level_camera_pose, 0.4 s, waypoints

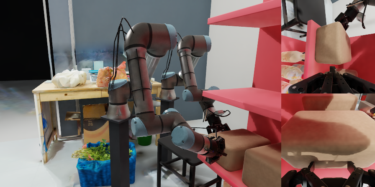R 496 502 1003, 22 71 -67, -95 0 -30, 87. L 374 435 748, 75 48 46, 47 -87 15, 0. Camera 557, 0 21 98, 100 0 0
R624625501522571433405500470087 L594609437575548546547413515000

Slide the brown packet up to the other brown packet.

R626624495523567429405500469088 L586607434581539543538408513052
